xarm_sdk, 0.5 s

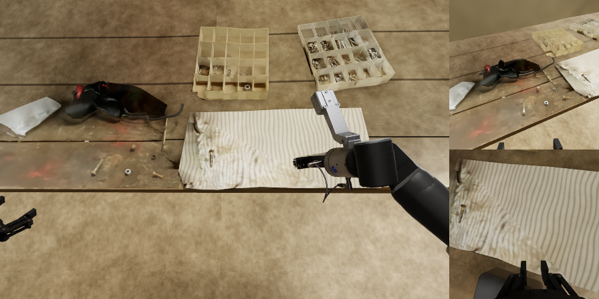R 511 -174 108, 40 27 -88, 23 -95 -19, 20. L 363 426 200, 75 -31 -58, -37 -93 1, 70. Camera 156 -7 858, 46 2 -89, 1 -100 -2
right.set_servo_cartesian([510.6, -173.8, 108.5, -167.9, -26.4, 8.4])
right.set_gripper_position(239)
left.set_servo_cartesian([363.2, 425.6, 199.9, 179.5, -54.5, -21.5])
left.set_gripper_position(850)

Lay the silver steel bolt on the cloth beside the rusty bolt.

right.set_servo_cartesian([505.5, -185.6, 111.3, -167.4, -26.5, 8.7])
right.set_gripper_position(236)
